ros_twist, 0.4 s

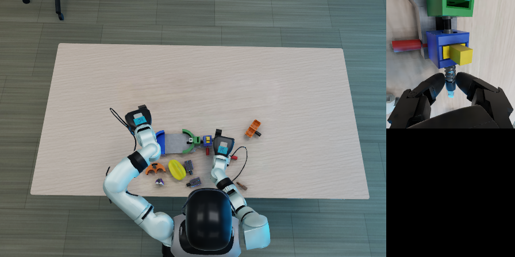R 368 -60 50, 46 3 -89, 88 8 46, 15, tips -10 71 125, -9 93 122, -47 42 56. L 351 232 256, -1 0 -100, 98 19 -1, 94, tips 19 25 124, 20 136 130, 46 40 54. Camera 59 57 1200, 30 0 -95, 3 -100 1

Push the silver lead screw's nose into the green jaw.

right_twist: {linear: {x: -0.002, y: 0.001, z: 0.008}, angular: {x: 0.00, y: -0.01, z: 0.00}}
right_gripper: {position: 0.031}
right_thumb: {thumb_x: -0.002, thumb_y: -0.013, thumb_z: 0.003}
right_index: {index_x: -0.003, index_y: 0.009, index_z: 0.003}
right_middle: {middle_x: 0.000, middle_y: 0.000, middle_z: 0.000}
left_twist: {linear: {x: 0.000, y: 0.000, z: 0.000}, angular: {x: 0.00, y: 0.00, z: 0.00}}
left_gripper: {position: 0.094}
left_thumb: {thumb_x: 0.000, thumb_y: 0.000, thumb_z: 0.000}
left_index: {index_x: 0.000, index_y: 0.000, index_z: 0.000}
left_middle: {middle_x: 0.000, middle_y: 0.000, middle_z: 0.000}
